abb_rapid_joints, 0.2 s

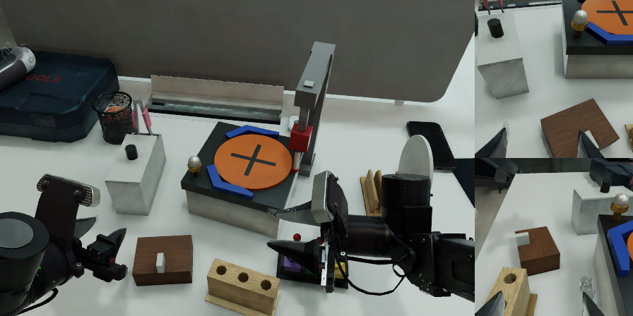R joints 14 95 46 13 -71 -36, 306 -67 136, 3 98 -20, 100 -3 1, 49. L joints -50 39 27 -20 -36 -20, 240 180 161, 87 -14 -47, -16 -99 0, 49. Camera -26 -71 606, 70 15 -70, 20 -98 0
T_ROB_R: MoveAbsJ [13.7,94.6,45.9,13.1,-71.1,-36.2], vmax, fine, tool0;
T_ROB_R: g_MoveTo 49.3;
T_ROB_L: MoveAbsJ [-49.9,39.5,27.4,-19.6,-35.6,-19.6], vmax, fine, tool0;
T_ROB_L: g_MoveTo 48.7;

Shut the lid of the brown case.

Stop;
